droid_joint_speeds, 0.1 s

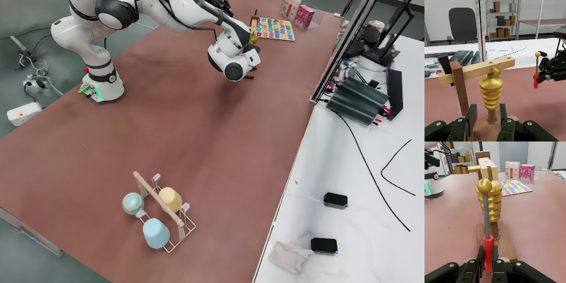R joints -20 41 43 -104 53 129 -120, 575 -133 187, -15 91 -40, 99 14 -5, 14. L joints -53 -1 -12 -141 108 131 -140, 386 68 279, 92 -21 -34, -23 -97 0, 36. Camera 848 -1136 859, -22 56 -80, 89 45 7

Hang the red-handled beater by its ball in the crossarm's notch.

[0.07, 0.03, 0.11, -0.02, 0.08, 0.18, -0.04, 1.00, 0.00, 0.00, 0.00, 0.00, 0.00, 0.00, 0.00, 0.60]
